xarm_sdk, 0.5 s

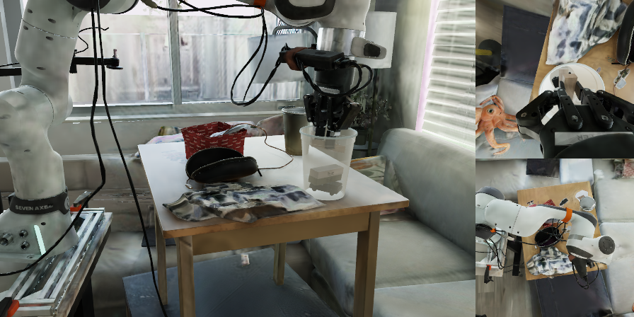R 634 -156 116, -10 -4 -99, -49 87 2, 26. Camera 389 -972 327, 8 95 -29, 100 -8 0
arm.set_servo_cartesian([633.8, -156.4, 116.2, 179.1, -5.8, -150.7])
arm.set_gripper_position(251)

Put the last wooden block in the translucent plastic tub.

arm.set_servo_cartesian([631.7, -157.0, 103.6, 179.8, -4.9, -151.4])
arm.set_gripper_position(0)
